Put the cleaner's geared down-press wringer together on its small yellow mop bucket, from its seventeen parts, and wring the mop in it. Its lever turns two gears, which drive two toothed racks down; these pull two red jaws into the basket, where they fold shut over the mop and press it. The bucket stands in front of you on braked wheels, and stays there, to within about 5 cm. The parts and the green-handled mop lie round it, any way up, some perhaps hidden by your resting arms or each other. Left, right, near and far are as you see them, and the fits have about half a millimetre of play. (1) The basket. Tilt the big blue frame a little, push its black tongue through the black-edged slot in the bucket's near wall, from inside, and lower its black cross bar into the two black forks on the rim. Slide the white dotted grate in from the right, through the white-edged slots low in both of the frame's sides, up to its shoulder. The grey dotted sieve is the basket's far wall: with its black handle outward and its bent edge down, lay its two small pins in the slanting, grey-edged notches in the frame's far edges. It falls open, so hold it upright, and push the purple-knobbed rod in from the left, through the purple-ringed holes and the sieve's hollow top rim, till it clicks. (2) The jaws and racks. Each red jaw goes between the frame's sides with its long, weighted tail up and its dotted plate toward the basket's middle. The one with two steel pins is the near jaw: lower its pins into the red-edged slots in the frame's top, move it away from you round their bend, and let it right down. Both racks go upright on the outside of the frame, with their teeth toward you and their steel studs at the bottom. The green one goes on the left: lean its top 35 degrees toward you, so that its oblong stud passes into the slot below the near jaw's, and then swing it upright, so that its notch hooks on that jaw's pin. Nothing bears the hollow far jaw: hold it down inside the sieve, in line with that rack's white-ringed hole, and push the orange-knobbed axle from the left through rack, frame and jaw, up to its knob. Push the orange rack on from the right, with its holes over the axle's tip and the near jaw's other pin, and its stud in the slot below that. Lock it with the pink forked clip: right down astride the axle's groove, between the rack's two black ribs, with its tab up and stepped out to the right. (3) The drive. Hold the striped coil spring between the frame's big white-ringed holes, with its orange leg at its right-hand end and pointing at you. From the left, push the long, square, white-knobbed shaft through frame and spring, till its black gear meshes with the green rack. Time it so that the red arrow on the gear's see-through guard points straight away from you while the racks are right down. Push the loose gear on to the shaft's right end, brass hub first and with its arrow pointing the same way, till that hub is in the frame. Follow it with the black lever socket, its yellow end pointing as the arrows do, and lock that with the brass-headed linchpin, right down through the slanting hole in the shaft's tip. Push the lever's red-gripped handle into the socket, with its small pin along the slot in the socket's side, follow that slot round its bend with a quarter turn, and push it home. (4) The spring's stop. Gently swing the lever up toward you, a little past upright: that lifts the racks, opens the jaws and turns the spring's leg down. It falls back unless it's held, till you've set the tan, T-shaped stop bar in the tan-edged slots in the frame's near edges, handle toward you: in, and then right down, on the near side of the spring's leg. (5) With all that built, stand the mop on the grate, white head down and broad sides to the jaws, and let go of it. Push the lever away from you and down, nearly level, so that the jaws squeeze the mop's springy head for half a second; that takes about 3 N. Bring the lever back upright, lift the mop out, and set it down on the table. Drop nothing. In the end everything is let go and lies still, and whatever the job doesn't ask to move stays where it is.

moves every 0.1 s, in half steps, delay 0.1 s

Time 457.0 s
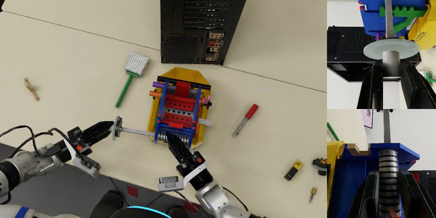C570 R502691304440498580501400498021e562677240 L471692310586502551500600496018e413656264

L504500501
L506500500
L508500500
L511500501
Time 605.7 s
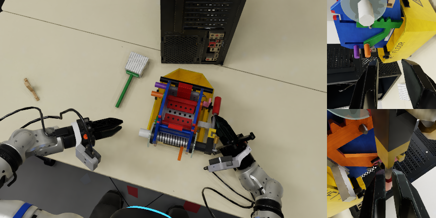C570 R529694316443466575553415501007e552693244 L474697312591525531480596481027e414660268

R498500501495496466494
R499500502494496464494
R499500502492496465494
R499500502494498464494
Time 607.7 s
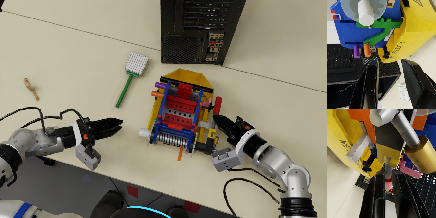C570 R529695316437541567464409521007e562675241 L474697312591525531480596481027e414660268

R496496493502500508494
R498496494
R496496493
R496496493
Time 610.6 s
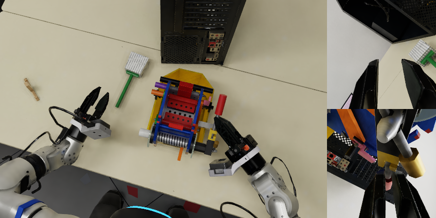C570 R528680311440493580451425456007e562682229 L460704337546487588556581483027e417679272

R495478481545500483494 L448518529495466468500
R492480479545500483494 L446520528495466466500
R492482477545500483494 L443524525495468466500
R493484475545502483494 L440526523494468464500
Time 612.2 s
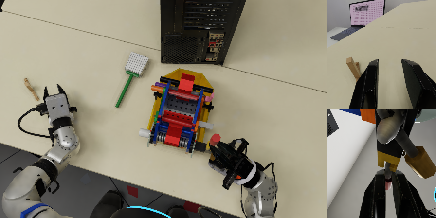C570 R524672294431442544441509419007e554695231 L420720346462512592592518535027e421691268

R492508479529502485494e501496516 L469496486478478467500
R493506490516504489494e511486509 L468496484476478467500
R496504495505502495494 L468496484476478467500
R497504497 L473496485479480469500
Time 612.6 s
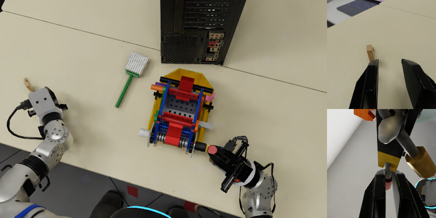C570 R523673291428440535442524422007e554696234 L412720343453533582588507547027e417686267

R497504497 L481498491485486477500
R497504497 L487504498492492486500e499502496
R497504497 L491508505496496493500e504512499
R498504499e512484505 L488506508499496496500
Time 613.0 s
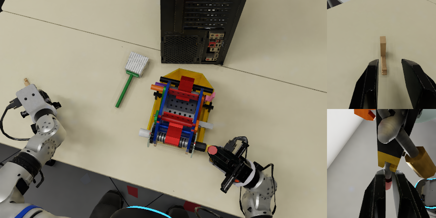C570 R523673291428440535442524423007e554695234 L409721341452547573583500555027e416683267

R498504499e512482507 L490504509
L493504510500500500500
L493504510500500500500
L494504508
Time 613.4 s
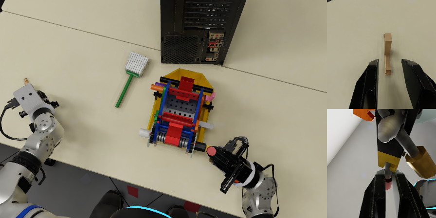C570 R523673291427440535442526423007e555693235 L407724342451550571582499557027e417684267

L497502505
L501498504
L504496505
L504494505
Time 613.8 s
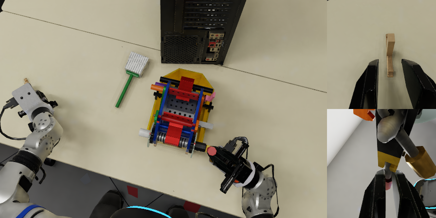C570 R523673291428440535442526423007e555693235 L406725342451550571582499558027e417685268

L504494505
L504494505
L503494503
L503496503
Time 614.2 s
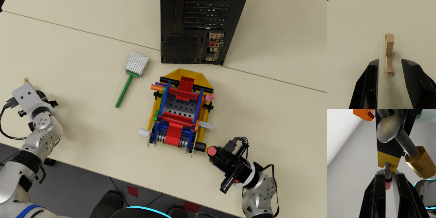C570 R523673291428440535442526423007e556693235 L406724342451550571582499558027e417685268

hold
hold
hold
hold
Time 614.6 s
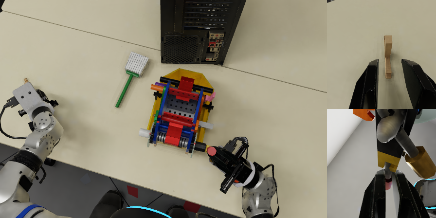C570 R523673291428440535442526423007e556693235 L406724342451549572582499557027e417685268

L491510511499498498500
L485516521
L477520523
L479516514498496501500
L482516509
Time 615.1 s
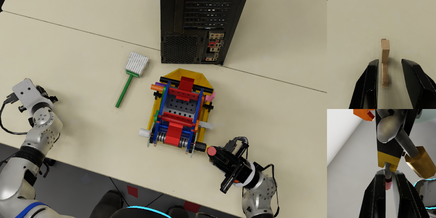C570 R523673291428440535442526423007e556693235 L405726346451550572582497557027e420686271

L484514509
L484512511
L486512508
L489510505
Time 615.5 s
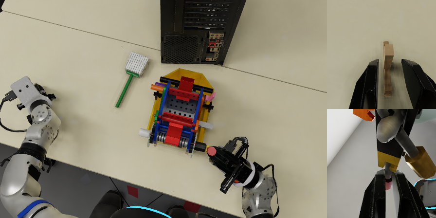C570 R523673291428440535442526423007e556693235 L403728348451550571581497558027e422687273

L489510505
L490508509
L493508504
L494506500
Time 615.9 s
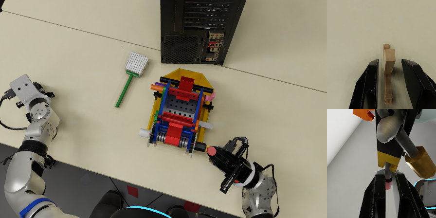C570 R523673291428440535442526423007e556693235 L401729350451550571581497558027e424688275

L498504499
L498504499498500501473
L500502500498502501473
L499502498498500501488
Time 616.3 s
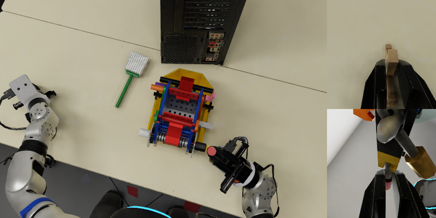C570 R523673291428440535442526423007e556693235 L401729350451550571581498558011e424688275

L499502498498500501493
L499502498498500501493
L499502498498500501493
hold
hold
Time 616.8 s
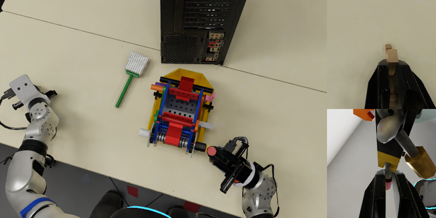C570 R523673291428440535442526423007e556693235 L401729350451550571582498558008e424688275

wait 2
L500488500
L500476500
L502464501
L501458502
L501470504
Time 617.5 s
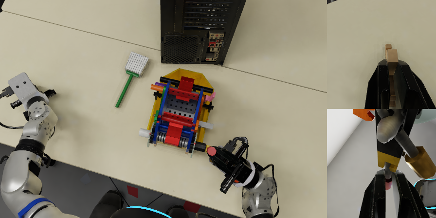C570 R523673291428440535442526423007e556693235 L401726350450551570582501558008e422686274

L501484504
L522474496511506495493
L543456490521512492493
L570436489530520489493
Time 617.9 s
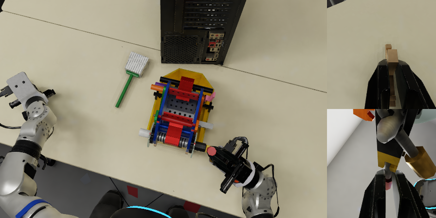C570 R523673291428440535442526423007e556693235 L402723348452551572583500556009e420684272

L587422490535524486493
L596410487539526485493
L601402484543528484493e483500461
L605400481545530483493e488506466
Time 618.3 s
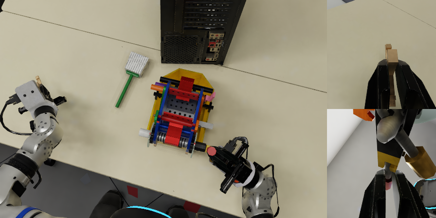C570 R523673291428440535442526423007e556693235 L416714344467542585590487542009e414682265

L601390482548530486493
L600390480549530488493
L597396475547528489493
L593402469547526491493
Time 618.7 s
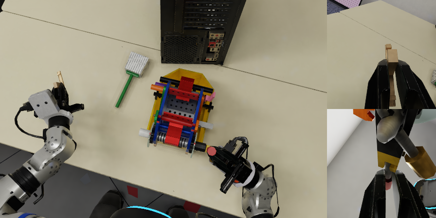C570 R523673291428440535442526423007e556693235 L434700340486523596594473520009e413683260

L593408463548526493493
L590418458549524497493
L587420455549524498493
L582424452550522500493
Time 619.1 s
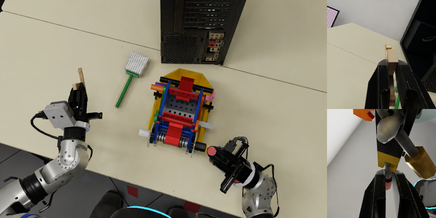C570 R523673291428440535442526423007e556693235 L450686334501498600595468498008e414687260

L581428450548520501493
L575434450549518503493
L567442450545516504493
L547460462534510503493
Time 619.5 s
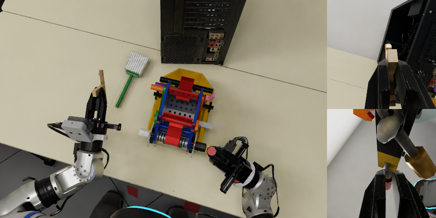C570 R523673291428440535442526423007e556693235 L464675326513471595594473479008e419693261

L547460460535510505493e525530499
L551458454539512506493
L540466464530508504493
L541466461535508505493
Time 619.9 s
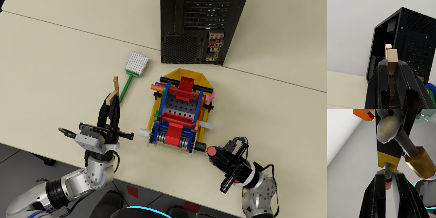C570 R523673291428440535442526423007e556693235 L473669320520454586593481469009e423698262

L548466455539510506493
L556462447546510510493
L554462443549510511493
L554468443548510514493
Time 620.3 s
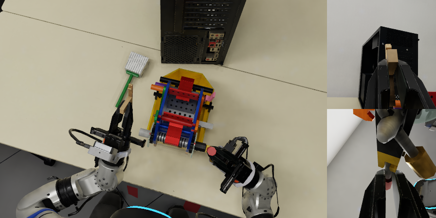C570 R523673291428440535442526423007e556693235 L481663313527437573592495462009e427700264

L553472443546512514493
L551478444544510517493
L549484447543510519493
L546492450541510521493
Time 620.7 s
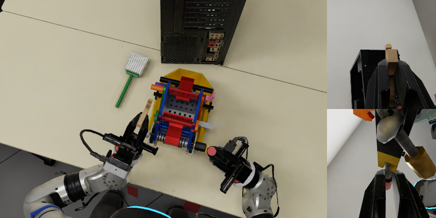C570 R523673291428440535442526423007e556693235 L490659305538424552590517459009e430701267

L543498453538510525493
L537506456535506529493
L534510459534504532493e492494502
L529518465531502535493e487492498
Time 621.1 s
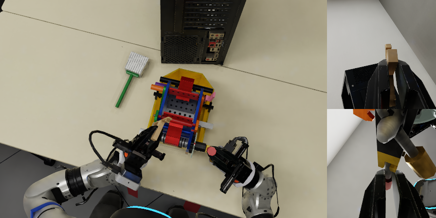C570 R523673291428440535442526423007e556693235 L498660298554422533583541462009e430699270

L525522470529502535493
L518530474524500539493
L514532475521498538493
L509536481519496538493
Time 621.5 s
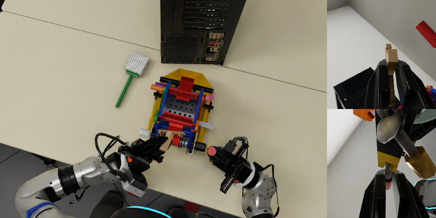C570 R523673291428440535442526423007e556693235 L502666294572434522569566471009e426696270

L508538483517496539493
L504542486515494539493
L503542489513494540493
L501544489513492540493
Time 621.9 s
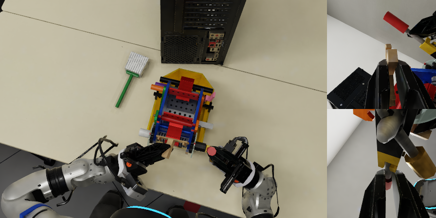C570 R523673291428440535442526423007e556693235 L503674292586454520550585481009e421691268

L501546489513492540493
L503546489513492540493
L504548491513492540493
L504548491513492538493
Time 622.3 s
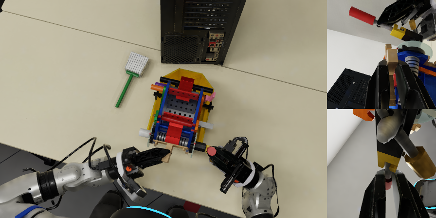C570 R523673291428440535442526423007e556693235 L503684292594477523526596491009e417687266

L504544491512494534493
L502534491508496527493
L502528491504498515493
L502524491502500508493e501514489
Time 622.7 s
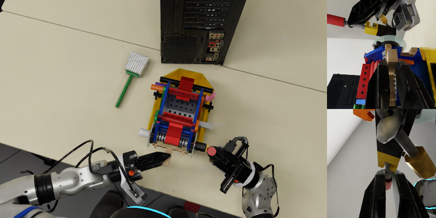C570 R523673291428440535442526423007e556693235 L503692291596494527506600498009e416685265

L502522493501500504493
L502518493501502504493
L504514493
L504514491499502502493
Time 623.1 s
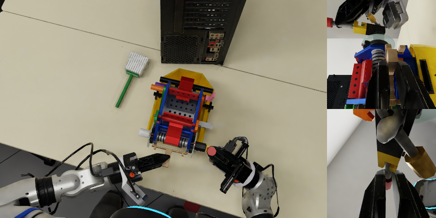C570 R523673291428440535442526423007e556693235 L503696292596498528502600499009e416687264

L504514491499502502493
L502510491
L504504493
L504500493
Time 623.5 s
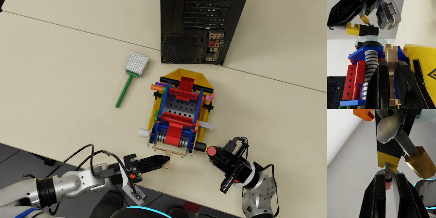C570 R523673291428440535442526423007e556693235 L503698291596500528500600500009e416687264

L504498493
L504498493
L504498493
L502498493
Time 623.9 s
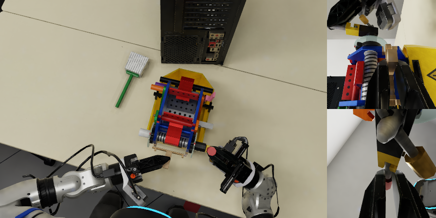C570 R523673291428440535442526423007e556693235 L503698291596500528500600499009e417688264

L501498496
L501498496
L501498498
hold
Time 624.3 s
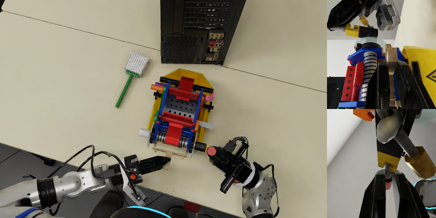C570 R523673291428440535442526423007e556693235 L503698291596500527500600499009e417688264

hold
L501498504
L502498508
L503498512
L502500514
L500502515
L500502515
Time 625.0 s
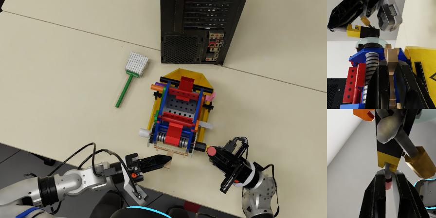C570 R523673291428440535442526423007e556693235 L504698292596499526500600500009e417688265

L501502516
L502500516
L502500516
L502500516
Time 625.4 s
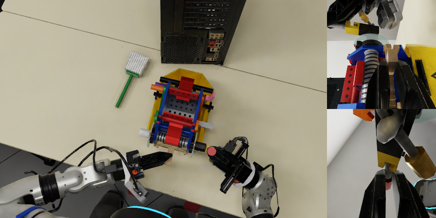C570 R523673291428440535442526423007e556693235 L505698293596500526500600500009e418688266

L501500516
L501500516
L501500516
L501500516
